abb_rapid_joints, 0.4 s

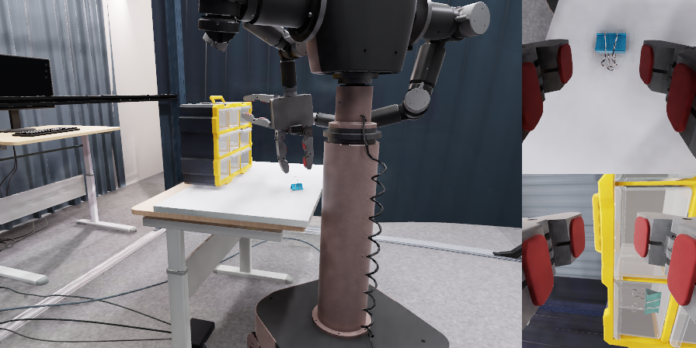R joints -93 111 -133 61 -19 24 -89, 536 109 296, 64 76 15, 7 13 -99, 53. L joints -11 112 27 -76 -109 56 101, 280 15 81, 0 -12 -99, 25 96 -12, 72. Camera -808 679 355, 88 -42 -23, -43 -90 0
T_ROB_R: MoveAbsJ [-93.3,110.7,-133.3,61.4,-18.6,24.2,-89.2], vmax, fine, tool0;
T_ROB_R: g_MoveTo 53.3;
T_ROB_L: MoveAbsJ [-10.9,112.1,27.3,-76.3,-109.2,56.1,101.4], vmax, fine, tool0;
T_ROB_L: g_MoveTo 71.8;

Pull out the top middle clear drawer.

T_ROB_R: MoveAbsJ [-93.3,110.2,-134.3,61.9,-16.7,23.8,-90.3], vmax, fine, tool0;
T_ROB_R: g_MoveTo 53.4;
T_ROB_L: MoveAbsJ [-10.6,112.0,26.9,-76.3,-108.6,56.4,101.3], vmax, fine, tool0;
T_ROB_L: g_MoveTo 71.6;
